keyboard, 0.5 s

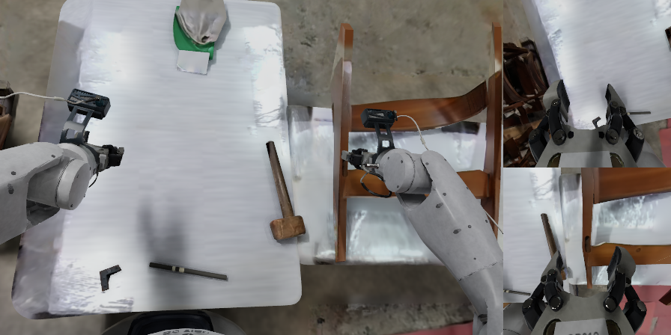R 422 785 388, -1 84 54, 100 0 2, 85. L -183 746 341, 10 79 60, 98 1 -18, 70. Camera 1002, 16 91 39, 98 -18 0

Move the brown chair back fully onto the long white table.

R> r10 s6 z3
